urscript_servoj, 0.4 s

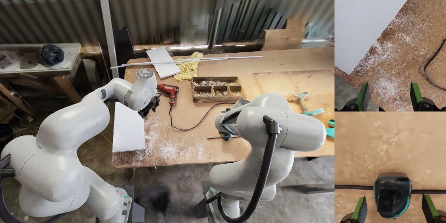R joints -15 1 -2 -160 -1 160 -21, 355 -414 44, -2 0 -100, 10 -99 0, 79. L joints -39 -14 8 -136 7 123 -78, 411 82 263, 6 6 -100, 69 -73 0, 60. Camera -133 -13 1112, 55 -1 -84, -5 -100 -3
servoj([-0.2631, 0.0193, -0.0369, -2.7989, -0.0261, 2.7954, -0.3602]) # right
rq_move(24) # right
servoj([-0.6737, -0.2358, 0.1343, -2.3704, 0.1258, 2.1510, -1.3528]) # left
rq_move(81) # left

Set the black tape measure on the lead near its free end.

servoj([-0.2563, -0.2475, -0.0433, -2.6879, -0.0290, 2.4288, -0.3597]) # right
rq_move(26) # right
